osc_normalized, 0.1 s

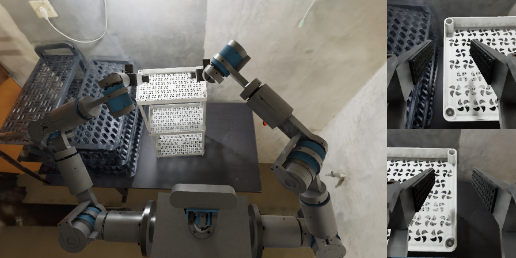R 579 -3 622, 70 6 -71, 10 -100 1, 50. L 551 269 620, 70 6 -71, 8 -100 0, 50. Camera -105 6 1318, 52 3 -86, 3 -100 -2

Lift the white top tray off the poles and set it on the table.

[-0.003, 0.007, -0.024, 0.005, 0.001, -0.001, 0.14, 0.000, 0.015, -0.011, 0.001, 0.002, 0.011, 0.15]
